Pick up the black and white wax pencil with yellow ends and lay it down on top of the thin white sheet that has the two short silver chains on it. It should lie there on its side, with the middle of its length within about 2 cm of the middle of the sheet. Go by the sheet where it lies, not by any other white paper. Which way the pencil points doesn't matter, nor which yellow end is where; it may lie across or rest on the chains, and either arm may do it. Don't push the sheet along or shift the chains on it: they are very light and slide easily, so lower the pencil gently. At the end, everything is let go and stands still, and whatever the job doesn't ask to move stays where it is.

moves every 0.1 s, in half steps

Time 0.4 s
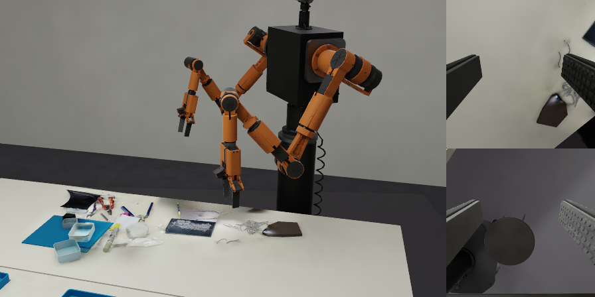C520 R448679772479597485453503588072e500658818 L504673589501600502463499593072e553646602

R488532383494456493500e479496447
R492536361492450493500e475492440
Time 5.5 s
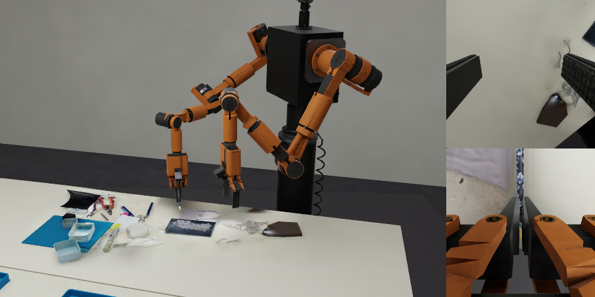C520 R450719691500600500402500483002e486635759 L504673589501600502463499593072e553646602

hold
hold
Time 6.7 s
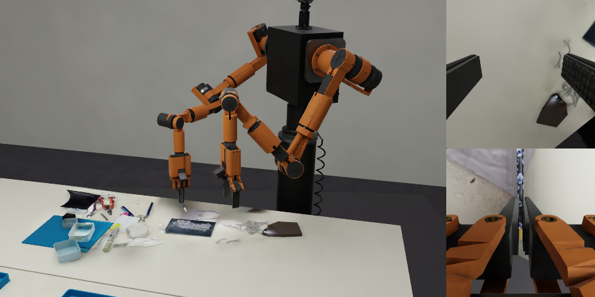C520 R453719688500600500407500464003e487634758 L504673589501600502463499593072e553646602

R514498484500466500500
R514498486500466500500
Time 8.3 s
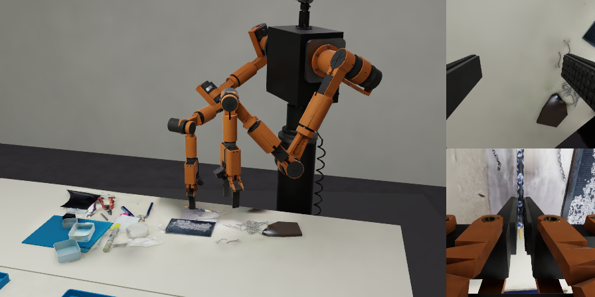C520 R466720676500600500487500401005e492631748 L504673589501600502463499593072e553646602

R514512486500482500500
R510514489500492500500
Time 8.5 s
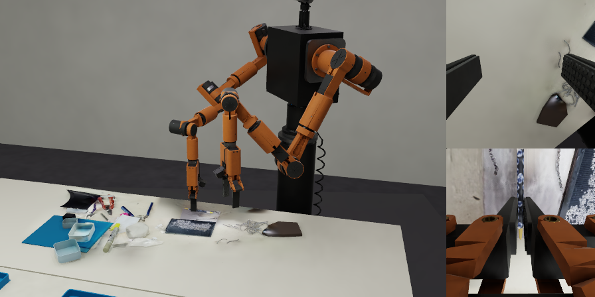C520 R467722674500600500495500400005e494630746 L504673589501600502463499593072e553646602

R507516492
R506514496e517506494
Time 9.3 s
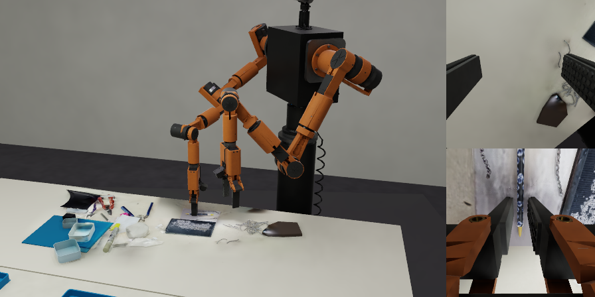C520 R468725673499600500495500400015e496630744 L504673589501600502463499593072e553646602

hold
hold
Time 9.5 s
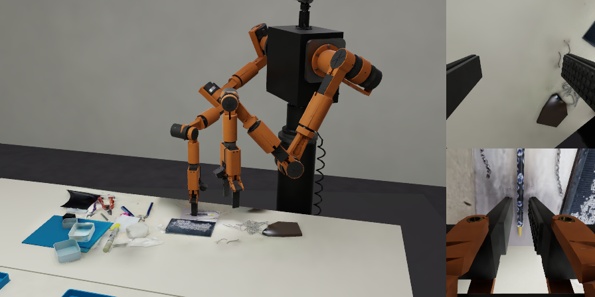C520 R468725673499600500495500400016e496630744 L504673589501600502463499593072e553646602

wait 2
R501492498
R501482498
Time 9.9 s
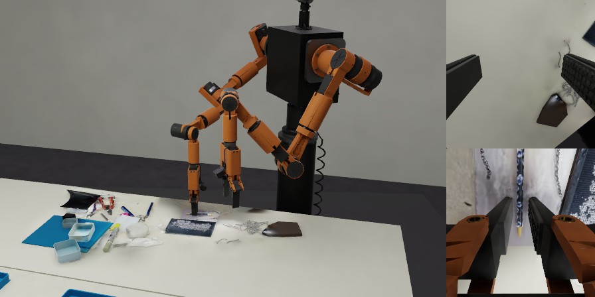C520 R469724673500600500496500400016e496630744 L504673589501600502463499593072e553646602

R500478500500500500520
R500476500500500500520
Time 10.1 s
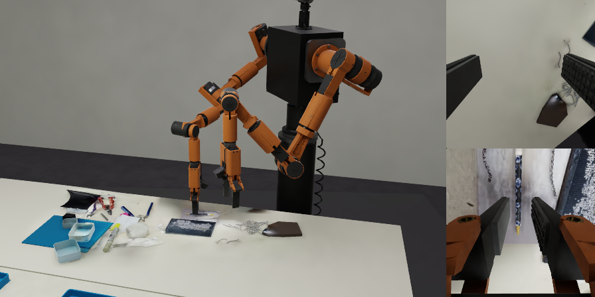C520 R469722673500600500496500400027e496630745 L504673589501600502463499593072e553646602

R497478501500500500540
R498478499500500500540
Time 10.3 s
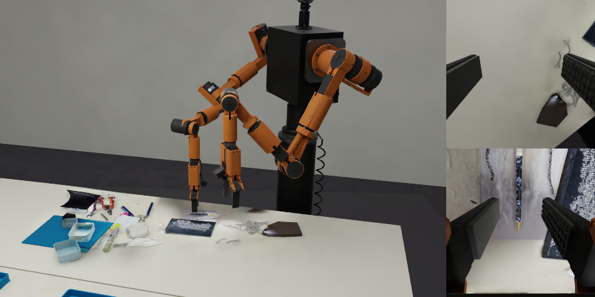C520 R469719673500600500496500400052e495630745 L504673589501600502463499593072e553646602

R500476500500502500529
R500476500500500500512e500506504
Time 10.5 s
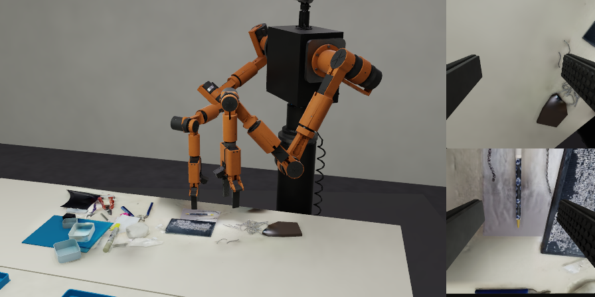C520 R469716673500600500495500400070e495630745 L504673589501600502463499593072e553646602

R499476502
R499476502
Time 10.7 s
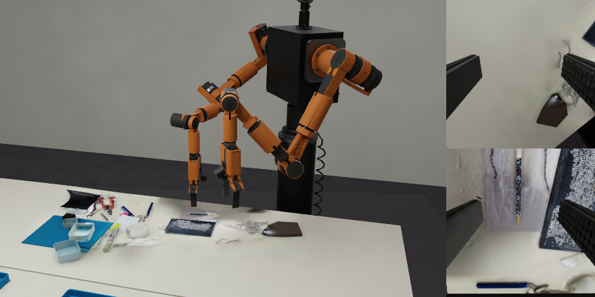C520 R469714673499600500496500400071e495630745 L504673589501600502463499593072e553646602

R499488502
hold
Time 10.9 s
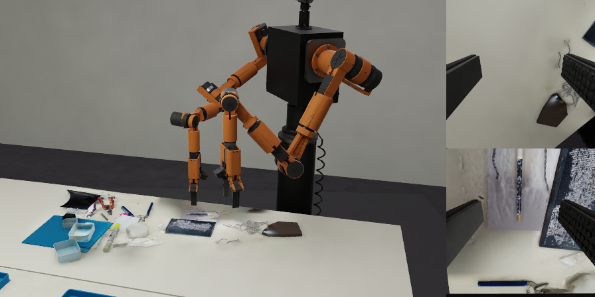C520 R469713673500600500496500400071e494630746 L504673589501600502463499593072e553646602

hold
hold
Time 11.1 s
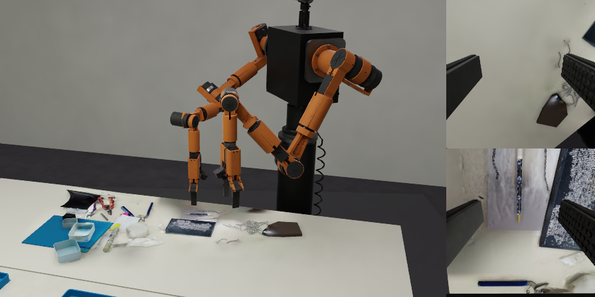C520 R469713673500600500496500400071e494630746 L504673589501600502463499593072e553646602

hold
hold
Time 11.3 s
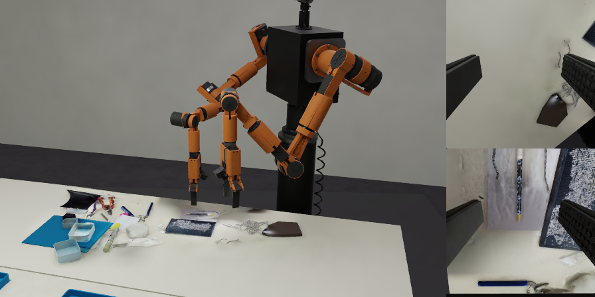C520 R469713673500600500496500400071e494630746 L504673589501600502463499593072e553646602

hold
hold
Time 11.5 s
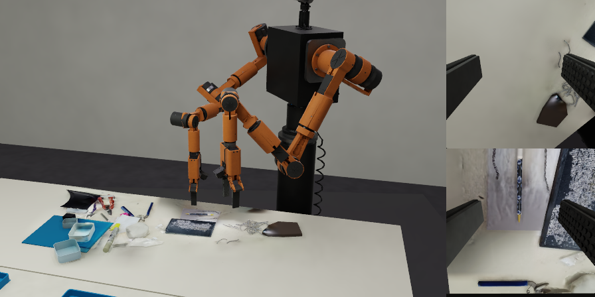C520 R469713673500600500496500400071e494630746 L504673589501600502463499593072e553646602

hold
hold
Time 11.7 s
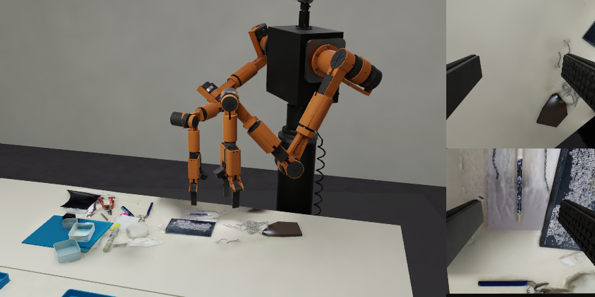C520 R469713673500600500496500400071e494630746 L504673589501600502463499593072e553646602

hold
hold
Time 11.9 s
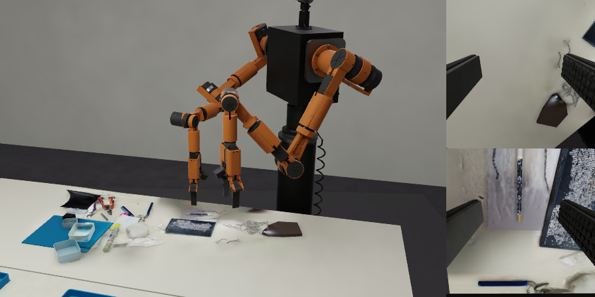C520 R469713673500600500496500400071e494630746 L504673589501600502463499593072e553646602

hold
hold
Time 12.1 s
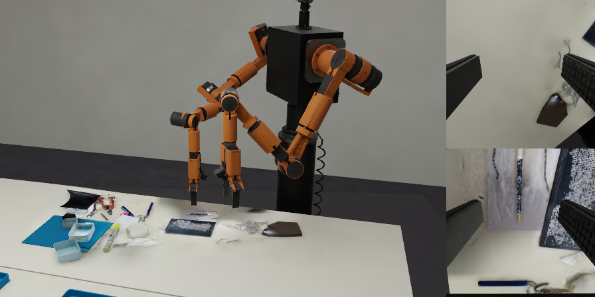C520 R469713673500600500496500400071e494630746 L504673589501600502463499593072e553646602

done
